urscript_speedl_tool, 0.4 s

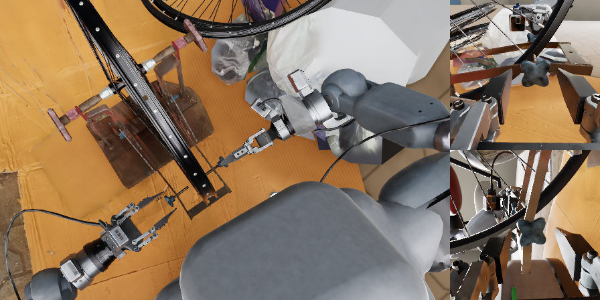R 2 1220 172, -86 13 -50, 5 98 18, 45. L -126 1216 82, 79 3 62, 62 0 -79, 44. Camera 1428, 0 99 16, 100 0 0

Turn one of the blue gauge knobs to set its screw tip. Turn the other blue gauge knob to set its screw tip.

speedl(in_tool([0.002, -0.002, -0.001, 0.01, 0.01, -1.47]), a=5) # right
rq_move(139) # right
speedl(in_tool([0.001, 0.002, 0.000, -0.01, 0.00, -1.49]), a=5) # left
rq_move(143) # left
